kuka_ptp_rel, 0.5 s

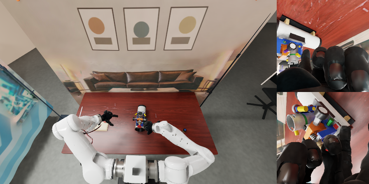R joints -60 -33 44 -127 -89 -49 12, 372 -126 214, 34 -41 -84, -42 -87 25, 27, tips -54 -136 167, -26 -168 161, -30 -151 102, -14 -149 95, -2 -130 70. L joints -52 -60 109 -113 -10 -12 53, 411 255 246, -14 -40 -91, 94 -34 0, 73, tips -57 112 204, -35 196 198, -1 133 118, 2 131 100, 14 126 83. Camera -71 -30 1282, 63 4 -77, 4 -100 -2

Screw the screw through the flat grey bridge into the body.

R: PTP_REL {A1 11.42, A2 -7.28, A3 -17.12, A4 -1.68, A5 -11.43, A6 -8.16, A7 3.59}
R: GRIP(25.4)
L: GRIP(75.7)
